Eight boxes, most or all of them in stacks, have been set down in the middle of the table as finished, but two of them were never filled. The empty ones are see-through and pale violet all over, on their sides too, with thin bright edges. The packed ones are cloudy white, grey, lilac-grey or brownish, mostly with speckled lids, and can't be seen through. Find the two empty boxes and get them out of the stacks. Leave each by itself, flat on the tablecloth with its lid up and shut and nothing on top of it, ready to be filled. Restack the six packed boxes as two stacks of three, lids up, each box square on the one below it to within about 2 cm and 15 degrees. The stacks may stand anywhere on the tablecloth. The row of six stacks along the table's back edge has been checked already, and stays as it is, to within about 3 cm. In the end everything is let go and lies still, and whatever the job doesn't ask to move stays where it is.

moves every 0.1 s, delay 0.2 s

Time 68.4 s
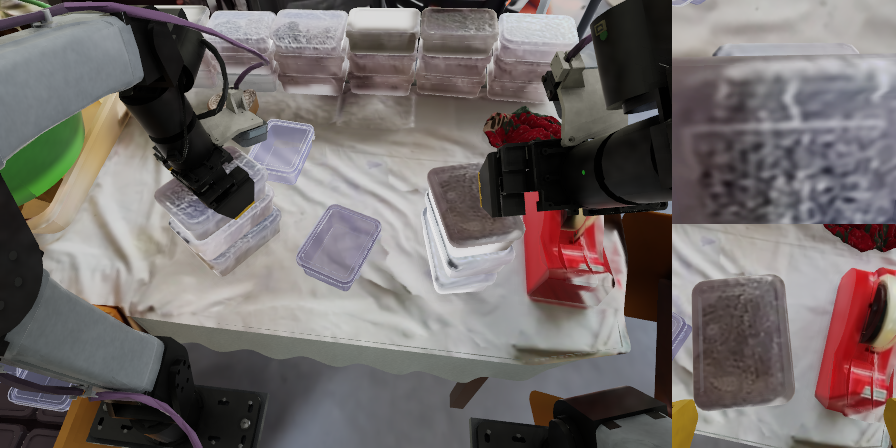C555 R549589322496582557600501506093 L452614344511599509573498431082

L503500500503501496490
L503500500503501496490
L503500500502501497490
L503500500502501497490
L503500500502501497490
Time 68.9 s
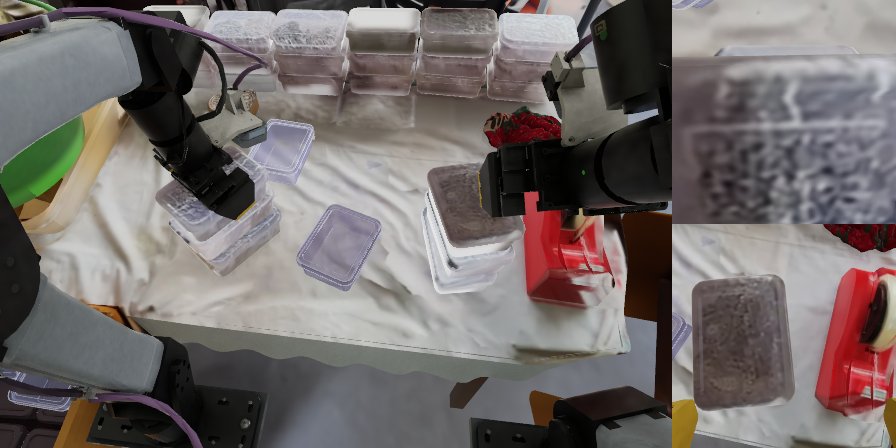C555 R549589322496582557600501506093 L452614344512599510573498431082

L503500500502501497490
L502499499501501497490
L502499499
L502499499
L502499499
